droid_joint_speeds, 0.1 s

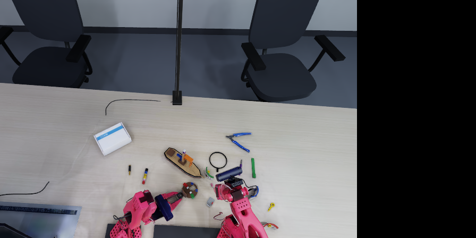R joints -23 -58 51 73 78, 135 -129 91, 38 15 -91, 17 -98 -9, 11. L joints 58 25 80 -80 93, 121 14 18, 50 -75 -43, -83 -56 0, 19. Camera -105 24 878, 57 0 -82, 4 -100 3

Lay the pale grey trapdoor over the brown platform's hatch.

[-0.30, -0.13, 0.03, 0.19, -1.58, 0.92, 0.00, 0.00, 0.00, 0.00, 0.00, 1.00]
